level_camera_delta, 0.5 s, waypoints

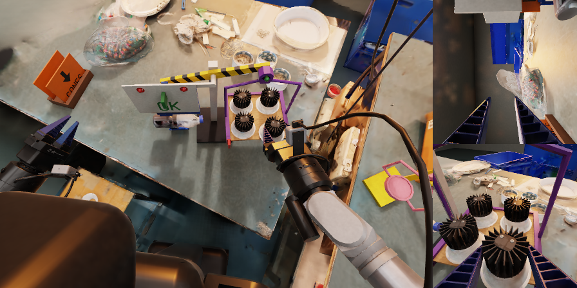R 177 577 270, -22 33 92, 97 -4 25, 59. L -410 543 269, 52 1 85, -1 100 -1, 36. Camera 762, 0 94 35, 100 0 0

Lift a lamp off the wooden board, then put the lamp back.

R502508523500500499485 L500500500500500500501
